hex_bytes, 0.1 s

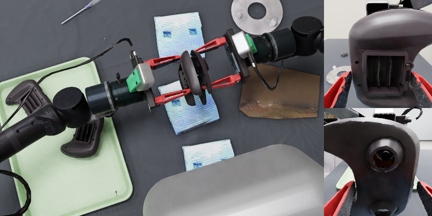R 85 800 263, -95 -1 -31, -31 0 95, 68. L 38 800 250, 96 -1 29, 29 1 -96, 65. Camera 1002, 0 98 22, 100 0 0

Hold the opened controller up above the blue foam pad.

7FC7FA80D806804804B957FD7F87F67F88117FEC00
